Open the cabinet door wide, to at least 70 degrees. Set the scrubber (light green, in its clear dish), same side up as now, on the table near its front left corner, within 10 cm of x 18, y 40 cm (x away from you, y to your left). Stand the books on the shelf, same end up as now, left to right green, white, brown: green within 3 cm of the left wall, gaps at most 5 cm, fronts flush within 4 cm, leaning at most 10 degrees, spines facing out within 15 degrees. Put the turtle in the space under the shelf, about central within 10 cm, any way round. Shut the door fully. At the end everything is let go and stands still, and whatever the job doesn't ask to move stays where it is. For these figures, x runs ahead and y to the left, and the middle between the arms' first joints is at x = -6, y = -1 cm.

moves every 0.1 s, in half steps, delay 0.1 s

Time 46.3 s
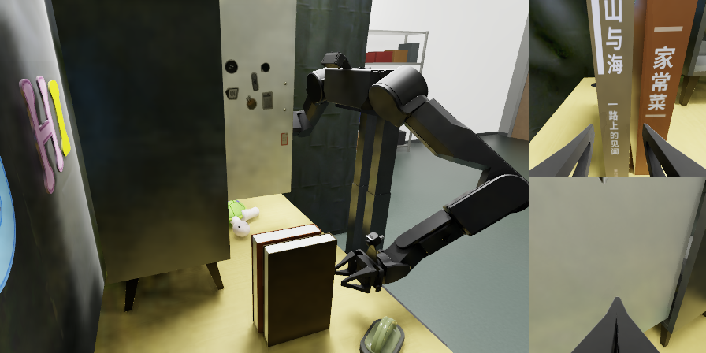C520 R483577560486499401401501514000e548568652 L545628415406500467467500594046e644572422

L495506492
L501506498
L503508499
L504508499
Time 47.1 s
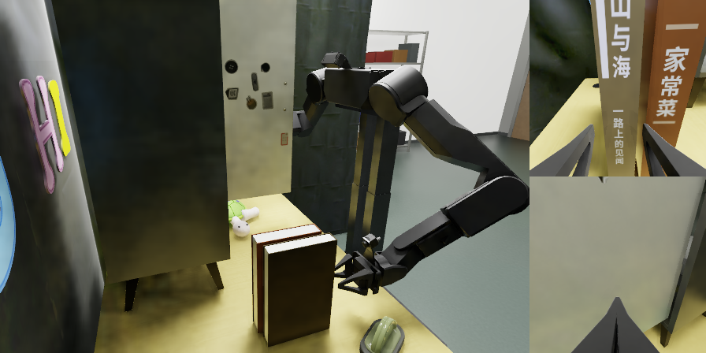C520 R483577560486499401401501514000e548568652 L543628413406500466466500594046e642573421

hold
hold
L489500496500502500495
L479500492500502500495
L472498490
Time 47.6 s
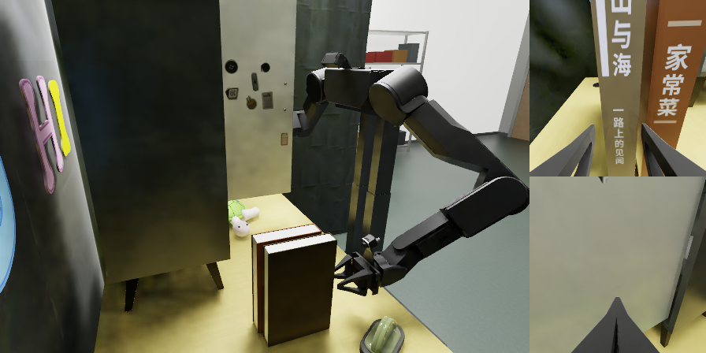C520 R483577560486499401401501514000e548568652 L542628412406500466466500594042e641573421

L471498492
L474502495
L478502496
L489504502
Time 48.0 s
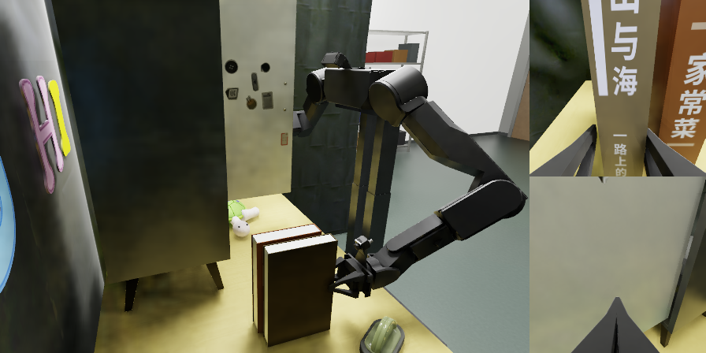C520 R483577560486499401401501514000e548568652 L536628409406499465465500594041e638575421

L496504505
L500506506501502498460
L499504508501502498460
L500504506501502498466
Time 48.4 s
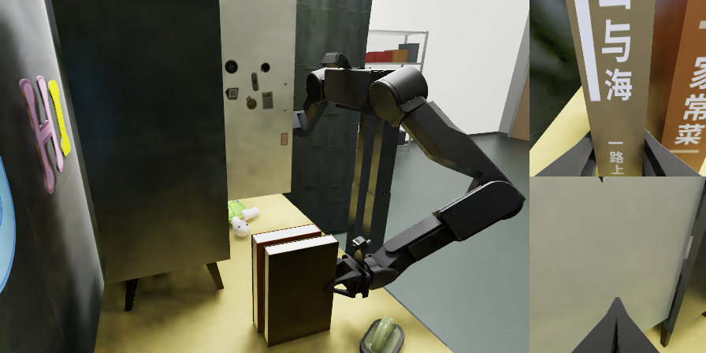C520 R483577560486499401401501514000e548568652 L536627409406499465465500594035e638576421

L499504508501502498466
L500504506501502498466
L500504506
L500504506
L500504506
L502504507
L502504505
L502504505
L502504505
L502504505
L501480503
L502458501500500500490
L501418485499496504490
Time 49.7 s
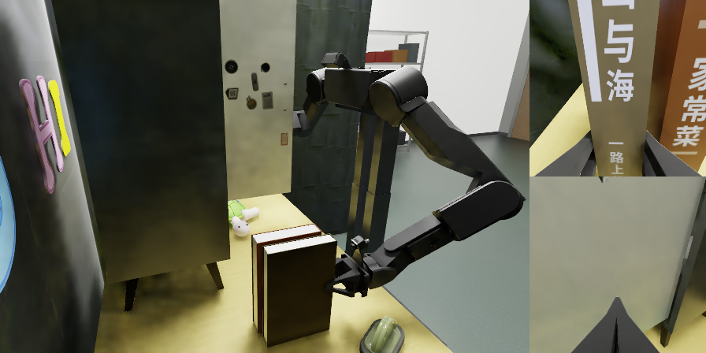C520 R483577560486499401401501514000e548568652 L535627410406502466466500594035e638575420

L498384470497492508490
L485346458495492513490
L482332457495492515490
L483332460493494514490
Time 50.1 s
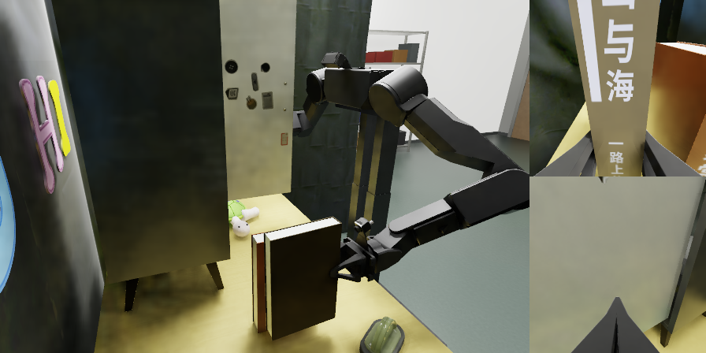C520 R483577560486499401401501514000e548568652 L536610403409502458458500591035e642566416

L484336462493494512490
L484336473493492514490
L483334488492494516490
L482350521495498515490
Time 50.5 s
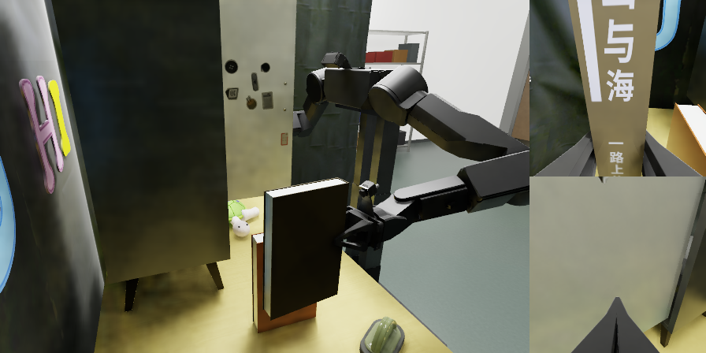C520 R483577560486499401401501514000e548568652 L534583394413498450450501587035e644555411

L484364543493500514490
L480386584492506516490
L479394605491508518490
L475424638496516518490
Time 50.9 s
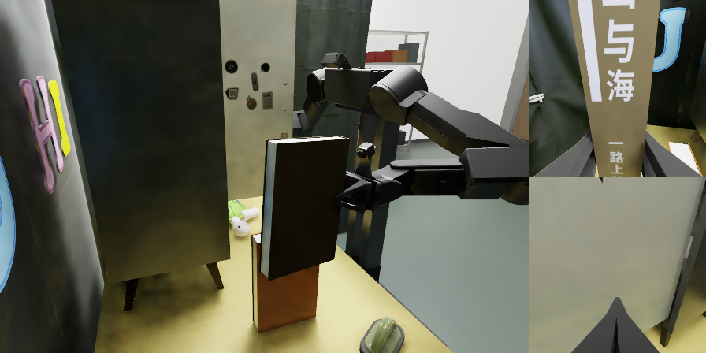C520 R483577560486499401401501514000e548568652 L532564401416492446446502584035e641554409

L483446653496516516490
L481470657503518514490
L480482654506518513490
L476484642507516509490
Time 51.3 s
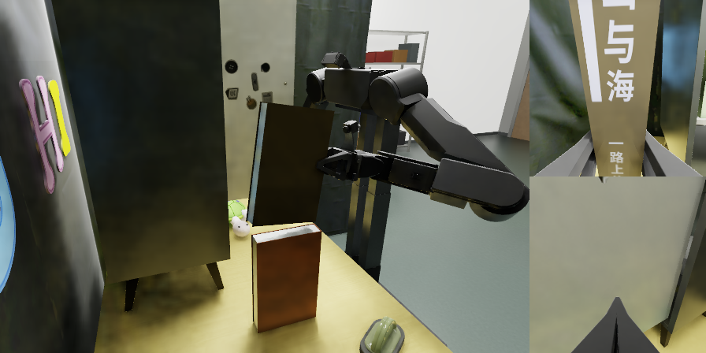C520 R483577560486499401401501514000e548568652 L528555429413483454453506588035e627570411

L472482637507516509490
L464468629505516510490
L456470622506516506490
L450458607503516510490
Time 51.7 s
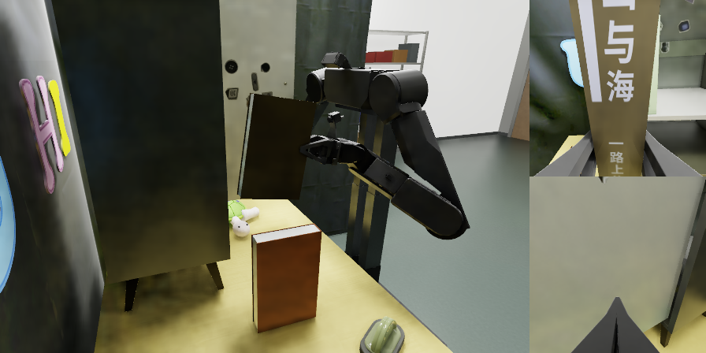C520 R483577560486499401401501514000e548568652 L521553458408483465464503593035e611595430

L446462597504516506490
L447464575500512506490
L453464559502512505490e407514541
L465474536499508502490e426502516
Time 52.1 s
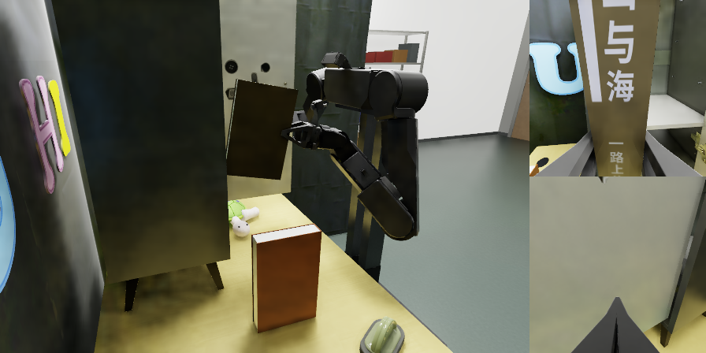C520 R483577560486499401401501514000e548568652 L510548478404484476475500597035e593606447

L474472525498504506490
L488484510
L497488501
L502490494
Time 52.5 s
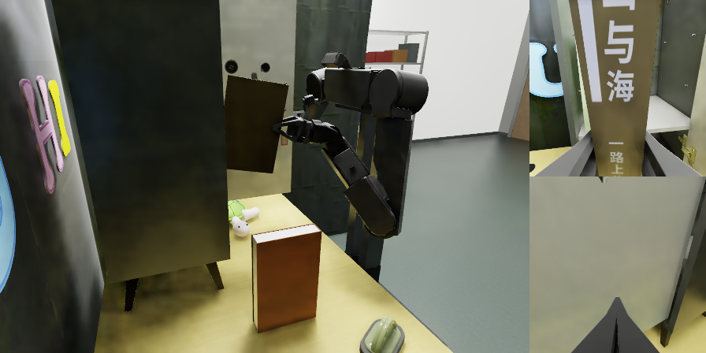C520 R483577560486499401401501514000e548568652 L506545483403484480479500598035e584607450

L503490492
L503490492
L503490492
L502490494
L501494496
L501496496
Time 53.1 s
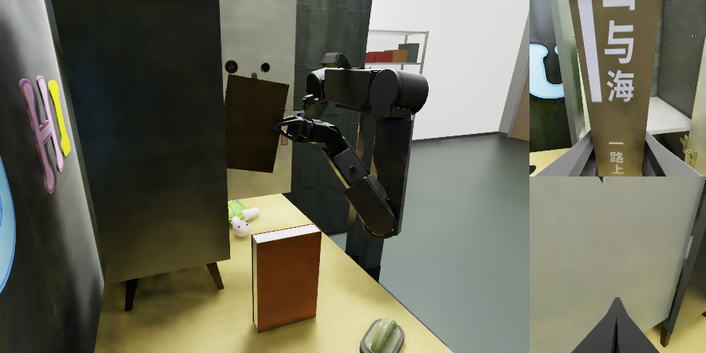C520 R483577560486499401401501514000e548568652 L506545483404483479479500598035e583606450

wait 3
L474498490501498496490
L450498484502496494490
L415492477503494492490
L392500476505494487490
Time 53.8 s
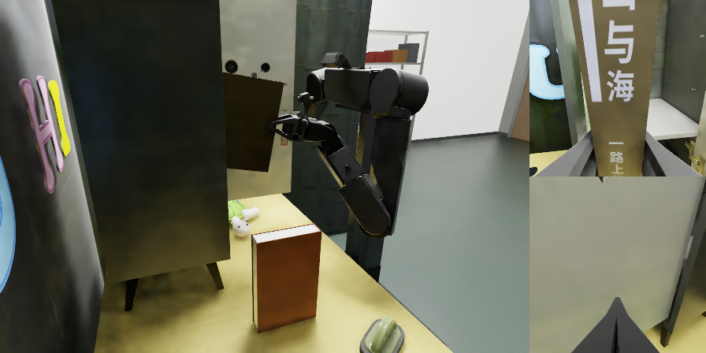C520 R483577560486499401401501514000e548568652 L500544480404485477477500597035e577605449

L384496473502490488490
L389498472502490490490
L389504477503492491490
L389504472502490490490
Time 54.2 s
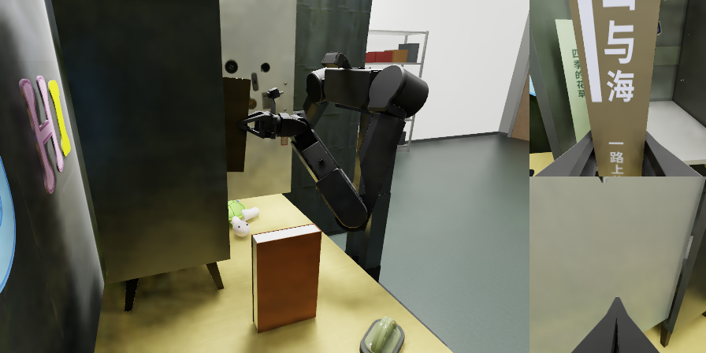C520 R483577560486499401401501514000e548568652 L479542475404491472472500596035e560599449

L394504476504492489490
L402502477503492491490
L423510485503494492490
L440516489503496492490e468478499
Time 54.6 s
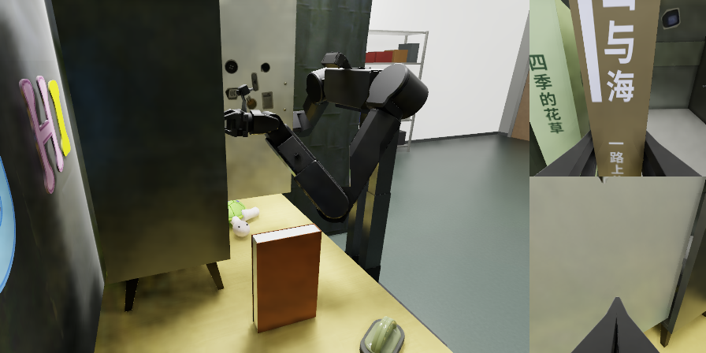C520 R483577560486499401401501514000e548568652 L459541469406496466466500594035e548593449

L465528496502500494490e489490496
L483530500
L496528505
L499522504
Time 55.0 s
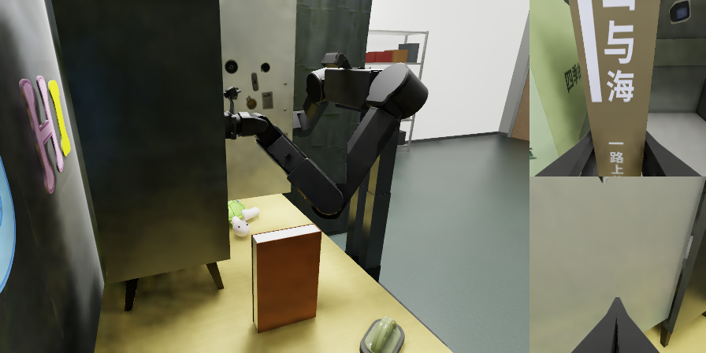C520 R483577560486499401401501514000e548568652 L453542468407496465465500594035e545591450

L501522504502502494490
L501522504502502494490
L501520504
L501520504
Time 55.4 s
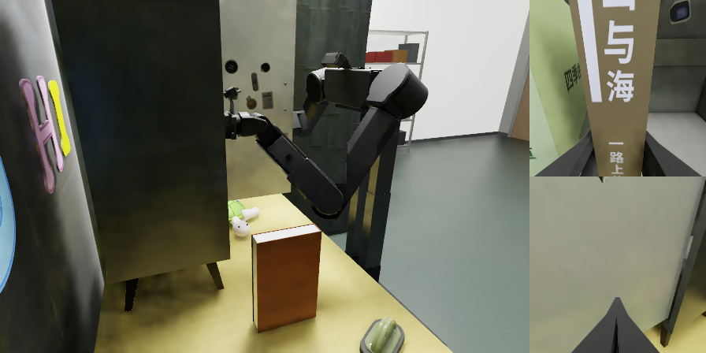C520 R483577560486499401401501514000e548568652 L453543468406497465465499594035e545591450

L501516504
L501508503
L500504500
hold
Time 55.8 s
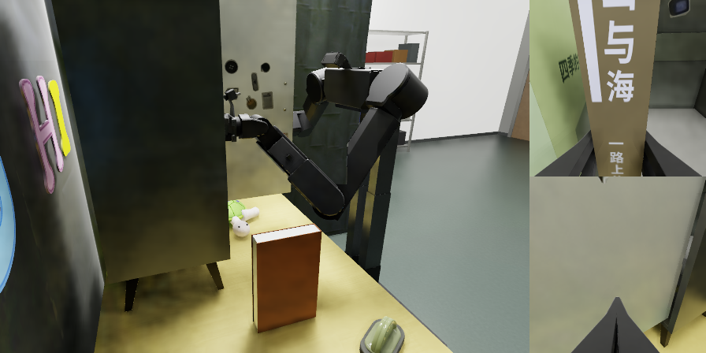C520 R483577560486499401401501514000e548568652 L453545468406499466466500594035e546591450

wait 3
L499502502500500500514
L499500502500500500514
L499500502500500500513
hold
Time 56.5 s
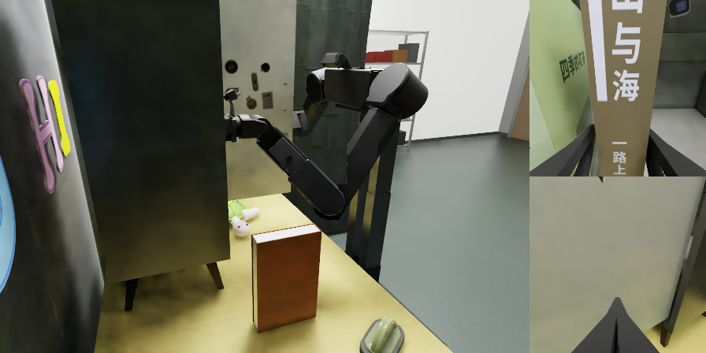C520 R483577560486499401401501514000e548568652 L453545468406498465465500594045e546591450

hold
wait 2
L524500509
L547500517
L578498531
